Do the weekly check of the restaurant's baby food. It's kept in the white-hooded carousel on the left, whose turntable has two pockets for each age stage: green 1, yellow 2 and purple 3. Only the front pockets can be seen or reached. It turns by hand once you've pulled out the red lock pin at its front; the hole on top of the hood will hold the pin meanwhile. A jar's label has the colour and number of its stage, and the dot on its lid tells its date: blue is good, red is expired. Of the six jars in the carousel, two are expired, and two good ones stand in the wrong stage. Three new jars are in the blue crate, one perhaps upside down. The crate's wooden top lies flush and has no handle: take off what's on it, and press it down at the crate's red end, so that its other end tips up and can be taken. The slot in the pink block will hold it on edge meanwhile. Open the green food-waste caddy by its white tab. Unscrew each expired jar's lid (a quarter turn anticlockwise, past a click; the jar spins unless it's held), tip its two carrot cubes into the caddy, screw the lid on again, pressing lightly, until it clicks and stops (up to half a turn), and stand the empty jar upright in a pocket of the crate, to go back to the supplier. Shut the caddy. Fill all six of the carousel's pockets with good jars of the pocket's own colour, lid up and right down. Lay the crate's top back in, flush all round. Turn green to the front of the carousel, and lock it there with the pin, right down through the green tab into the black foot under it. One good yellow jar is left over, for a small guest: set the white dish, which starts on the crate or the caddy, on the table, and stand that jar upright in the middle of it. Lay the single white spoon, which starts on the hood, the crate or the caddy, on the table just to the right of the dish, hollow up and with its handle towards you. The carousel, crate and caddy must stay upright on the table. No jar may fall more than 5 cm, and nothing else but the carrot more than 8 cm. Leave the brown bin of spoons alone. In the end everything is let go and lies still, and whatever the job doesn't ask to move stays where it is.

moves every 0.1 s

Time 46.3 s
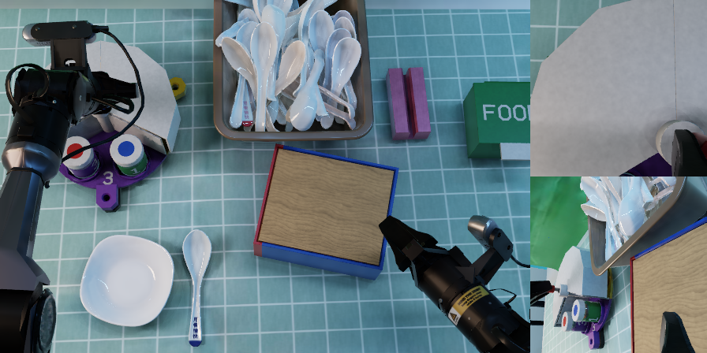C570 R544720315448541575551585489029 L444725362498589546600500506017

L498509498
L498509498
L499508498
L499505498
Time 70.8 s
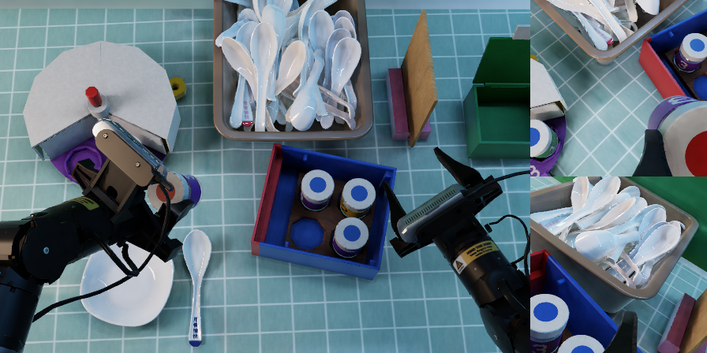C570 R546711328458530586579466551070 L479695315550573547571497429046

R441492447518471499500 L579511499503532495490
R446493451516474501500 L582515504502532495490
R461494464512481501500 L576513506503528494490
R473497474508486501500 L570511506504524494490
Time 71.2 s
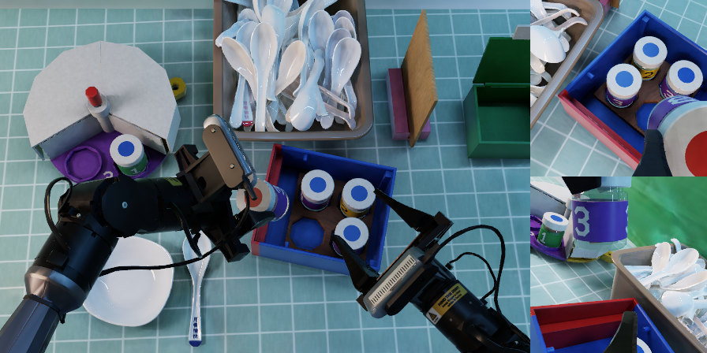C570 R529707313435515574563456564070 L503704316566571525542493409046

R487502487503493500500 L552504504504517494490
R494505493501497500500 L538499503504511495490
R498507497 L522494502503506496490
R500507498 L512491502503503497490
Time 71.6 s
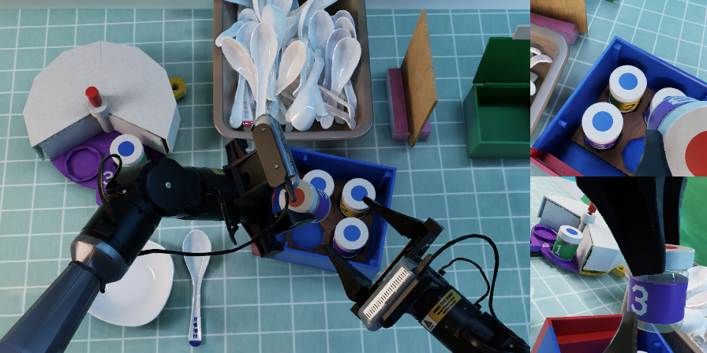C570 R527707311432513572560455566070 L514708318571568518530493405046

R501507499 L507489501503502497490
R501507499 L506489501502501498490
R501506500 L505490501
R501503500 L505490501
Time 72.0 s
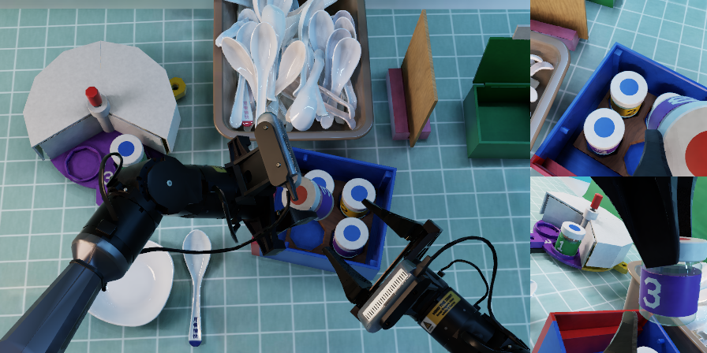C570 R527708310432514572560455566070 L514707318572567519529495405046

L504493499
L503495499
L501497499
L500498499
